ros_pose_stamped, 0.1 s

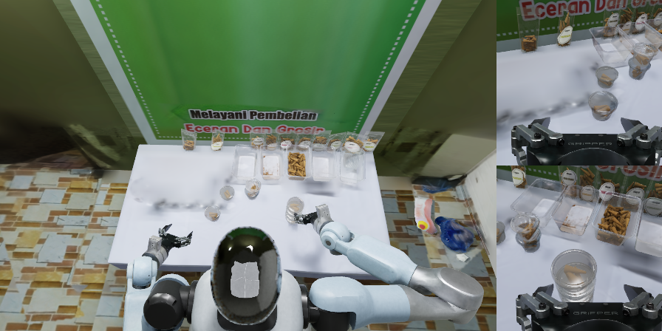R 418 -226 223, 62 20 -76, 32 -95 1, 97. L 327 302 210, 74 -22 -64, -29 -96 -1, 98. Camera -86 -18 1441, 51 3 -86, 3 -100 -2
right_pose: {position: {x: 0.4180, y: -0.2264, z: 0.2232}, orientation: {x: -0.925, y: -0.152, z: -0.345, w: 0.050}}
right_gripper: {position: 0.0968}
left_pose: {position: {x: 0.3266, y: 0.3020, z: 0.2095}, orientation: {x: 0.895, y: -0.134, z: 0.421, w: 0.060}}
left_gripper: {position: 0.0983}

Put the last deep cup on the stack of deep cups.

right_pose: {position: {x: 0.3804, y: -0.2713, z: 0.2283}, orientation: {x: -0.927, y: -0.111, z: -0.356, w: 0.038}}
right_gripper: {position: 0.0985}
left_pose: {position: {x: 0.3523, y: 0.2768, z: 0.1807}, orientation: {x: 0.903, y: -0.148, z: 0.399, w: 0.063}}
left_gripper: {position: 0.0977}
